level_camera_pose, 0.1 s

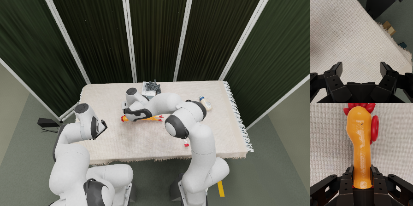R -122 1180 635, 1 100 -1, -15 1 99, 27. L -341 1039 425, 0 100 0, -64 0 -77, 71. Camera 1245, 2 84 54, 100 -3 0
R469795409501600499485501599027 L415760356500600500436500423071

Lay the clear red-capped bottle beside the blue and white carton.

R468797410500600499483501599000 L415760356500600500437500423071
